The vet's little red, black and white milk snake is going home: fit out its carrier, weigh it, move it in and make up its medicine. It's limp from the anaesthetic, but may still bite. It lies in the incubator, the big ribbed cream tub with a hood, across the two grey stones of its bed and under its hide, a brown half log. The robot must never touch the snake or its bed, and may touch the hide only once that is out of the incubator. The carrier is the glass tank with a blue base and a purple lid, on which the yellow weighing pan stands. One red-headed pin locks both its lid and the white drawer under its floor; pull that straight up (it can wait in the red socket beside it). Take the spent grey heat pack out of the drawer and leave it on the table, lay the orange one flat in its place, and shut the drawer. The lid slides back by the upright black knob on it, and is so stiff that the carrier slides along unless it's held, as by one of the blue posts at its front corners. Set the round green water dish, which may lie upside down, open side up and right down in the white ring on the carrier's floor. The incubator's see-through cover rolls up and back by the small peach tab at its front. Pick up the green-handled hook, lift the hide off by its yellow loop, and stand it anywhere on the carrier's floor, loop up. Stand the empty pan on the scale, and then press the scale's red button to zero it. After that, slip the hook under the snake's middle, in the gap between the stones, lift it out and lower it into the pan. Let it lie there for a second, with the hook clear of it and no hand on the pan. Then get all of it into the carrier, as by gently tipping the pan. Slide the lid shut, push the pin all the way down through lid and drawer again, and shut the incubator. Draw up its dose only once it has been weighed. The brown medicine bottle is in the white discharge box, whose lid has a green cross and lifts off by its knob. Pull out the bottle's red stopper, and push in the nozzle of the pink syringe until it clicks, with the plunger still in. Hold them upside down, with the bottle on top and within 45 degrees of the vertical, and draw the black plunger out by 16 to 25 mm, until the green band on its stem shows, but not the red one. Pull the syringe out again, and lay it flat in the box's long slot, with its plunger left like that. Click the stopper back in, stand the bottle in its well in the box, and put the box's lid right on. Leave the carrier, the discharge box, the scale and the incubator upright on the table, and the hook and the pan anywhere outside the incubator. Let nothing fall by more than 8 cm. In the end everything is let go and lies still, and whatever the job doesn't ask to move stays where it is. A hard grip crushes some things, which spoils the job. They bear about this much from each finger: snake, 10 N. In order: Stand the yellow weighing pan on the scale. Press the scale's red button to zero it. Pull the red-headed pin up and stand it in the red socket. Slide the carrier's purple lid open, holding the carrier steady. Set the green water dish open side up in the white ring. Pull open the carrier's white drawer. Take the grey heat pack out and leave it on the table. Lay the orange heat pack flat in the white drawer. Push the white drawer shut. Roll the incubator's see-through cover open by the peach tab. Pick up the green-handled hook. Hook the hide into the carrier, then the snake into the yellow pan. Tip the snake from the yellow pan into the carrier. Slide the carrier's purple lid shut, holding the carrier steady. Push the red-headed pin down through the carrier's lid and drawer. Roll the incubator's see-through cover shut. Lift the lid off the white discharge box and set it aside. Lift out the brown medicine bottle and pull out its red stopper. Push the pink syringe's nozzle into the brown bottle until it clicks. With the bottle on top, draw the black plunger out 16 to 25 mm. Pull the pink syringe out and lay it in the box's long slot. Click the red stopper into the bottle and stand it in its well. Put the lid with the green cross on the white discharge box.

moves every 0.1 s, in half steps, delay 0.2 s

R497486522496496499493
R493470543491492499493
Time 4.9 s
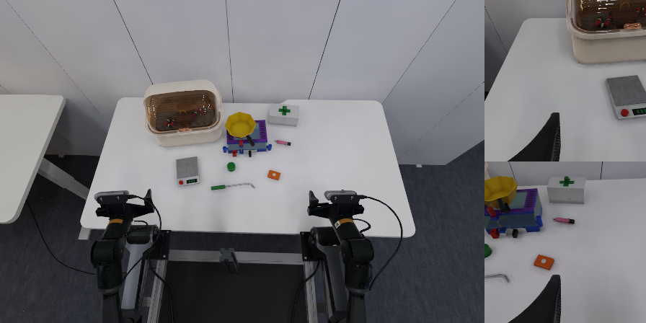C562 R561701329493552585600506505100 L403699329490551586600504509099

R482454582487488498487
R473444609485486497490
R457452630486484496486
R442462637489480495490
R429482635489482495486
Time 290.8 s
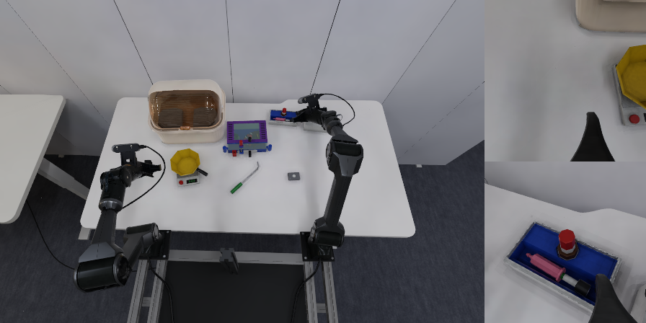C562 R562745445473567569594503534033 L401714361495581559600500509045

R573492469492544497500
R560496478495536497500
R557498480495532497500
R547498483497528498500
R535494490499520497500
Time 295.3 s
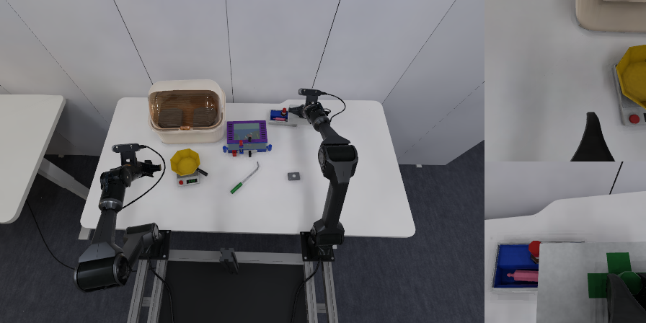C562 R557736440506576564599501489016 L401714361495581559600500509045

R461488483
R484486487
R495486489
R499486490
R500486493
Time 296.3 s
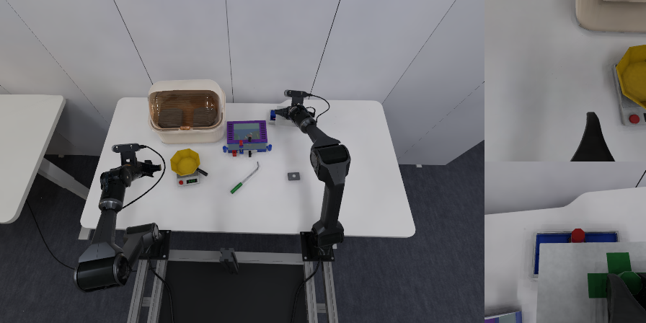C562 R548735437507576564599500489016 L401714361495581559600500509045

hold
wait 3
R494498523
R487498544
R477498567
R470506574
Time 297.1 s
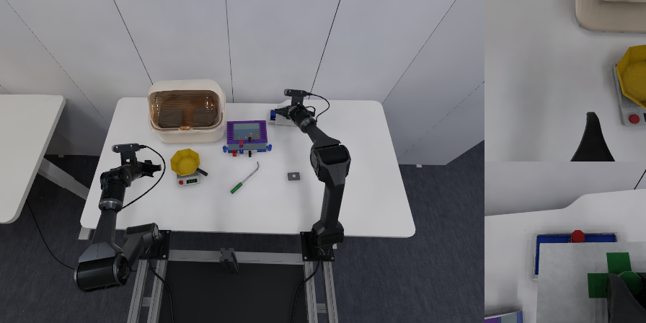C562 R548733440508576565599499488016 L401714361495581559600500509045

R472514560
R476518544
R482526527
R487534520
R491546511
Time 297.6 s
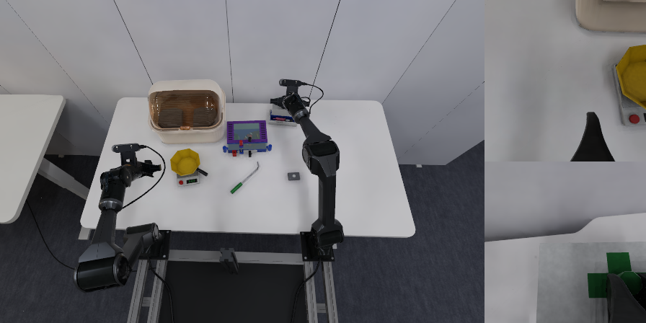C562 R544733451508576565599499488016 L401714361495581559600500509045

R493554507
R496556507
R496556507
R496548507
R498540506
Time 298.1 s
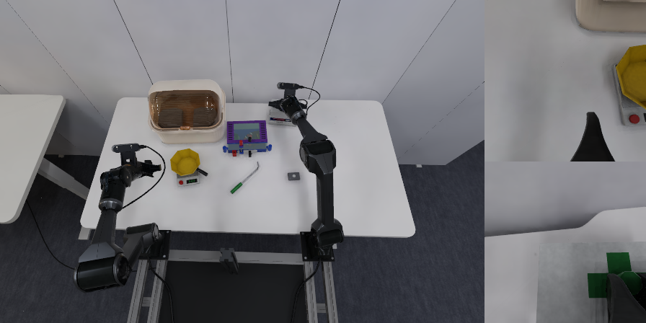C562 R543741452508577564599499489016 L401714361495581559600500509045

R498526506
R498518506
R499514504
R499512504
R499512504
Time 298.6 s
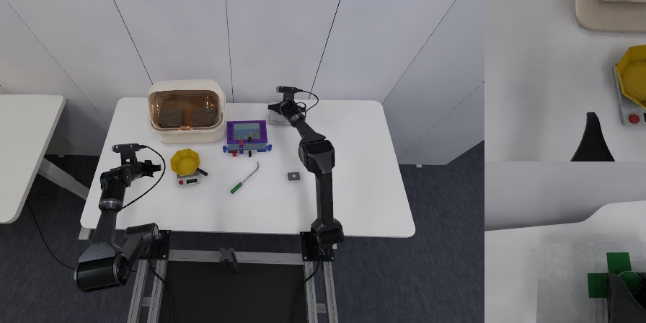C562 R543745452508577564599499489016 L401714361495581559600500509045

R499512504
R501510503
R501506503
hold
hold
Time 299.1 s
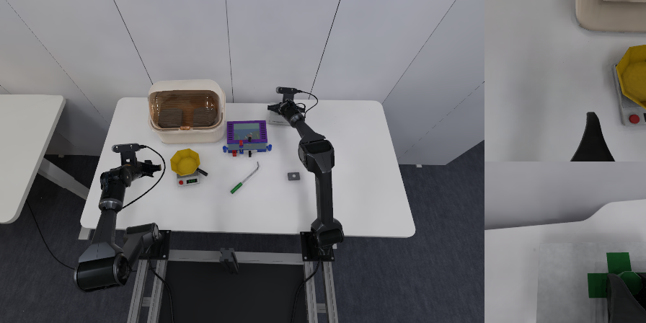C562 R542747452507576564599500489016 L401714361495581559600500509045

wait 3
R502502501
R501508498
R500512500
R500516500
R501512498
R501510498
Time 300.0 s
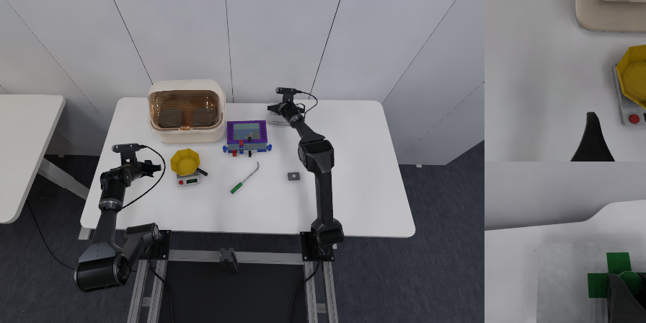C562 R542748453507576565599500489016 L401714361495581559600500509045

R499510497
R499510497
R499510497
R499510497
R499510497
R499508497
R498506499
hold
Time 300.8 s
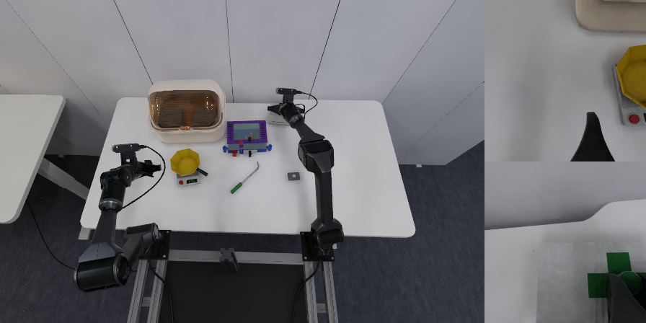C562 R542748453507576565599500489016 L401714361495581559600500509045

R501500498498500499521
R501500498498500499521
R501500498498500499516
hold
hold
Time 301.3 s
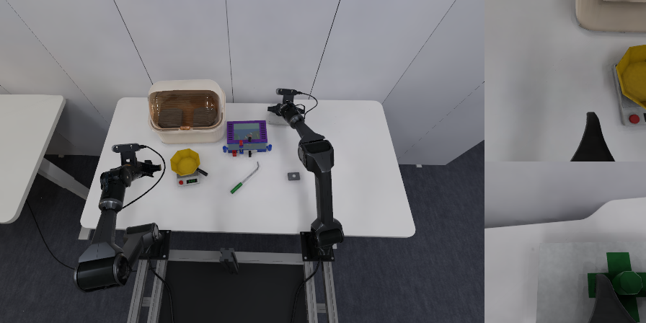C562 R542749453507576564599500489034 L401714361495581559600500509045

hold
hold
R497480486
R496462471
R492452461
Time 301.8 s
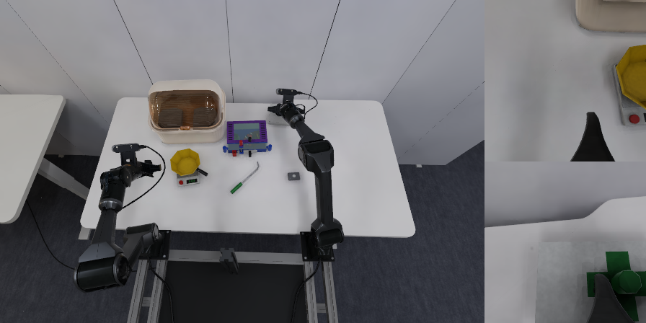C562 R543749452508577564599499489035 L401714361495581559600500509045

R489444462
R487456472
R490468479
R494480487
R496488492
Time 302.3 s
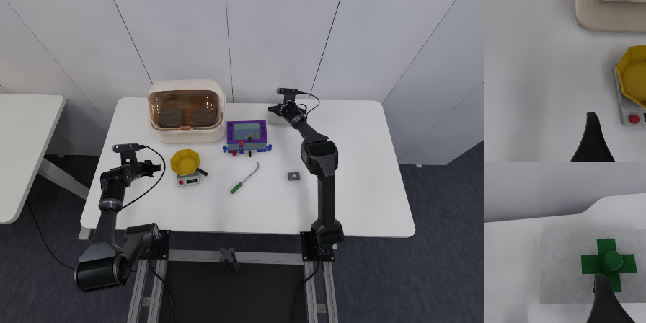C562 R542742447507577563599500489035 L401714361495581559600500509045

R494490494
R496490495
R496490495
R495488497
R494488498
R496492499
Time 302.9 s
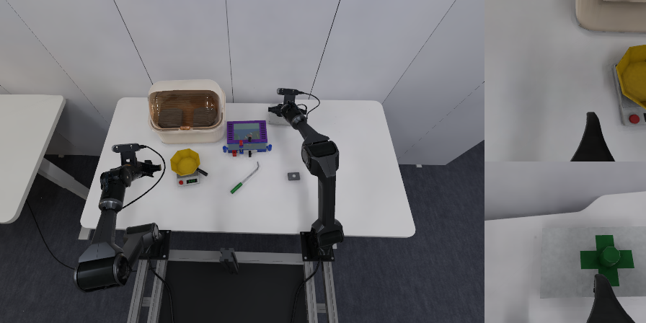C562 R542741445508577563599499489035 L401714361495581559600500509045

hold
hold
hold
hold
hold
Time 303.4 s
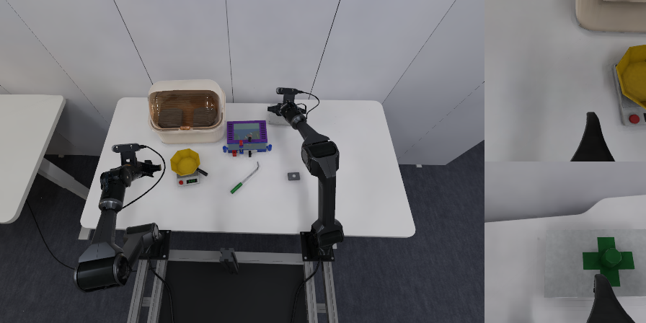C562 R541740445507576564599499489035 L401714361495581559600500509045

hold
hold
hold
hold
hold
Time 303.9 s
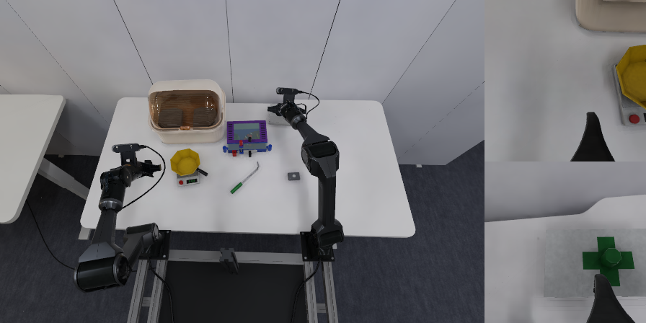C562 R542740445507577564599499489035 L401714361495581559600500509045

hold
hold
hold
hold
hold
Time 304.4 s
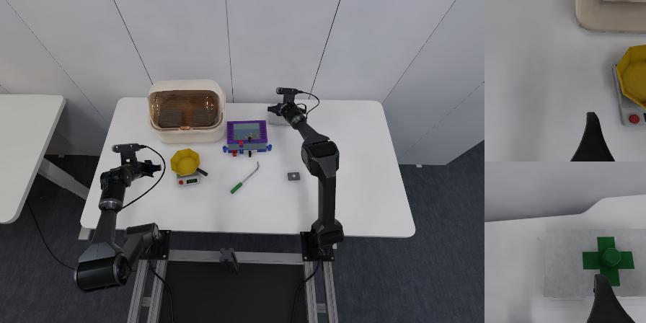C562 R542740445507577564599499489035 L401714361495581559600500509045

done
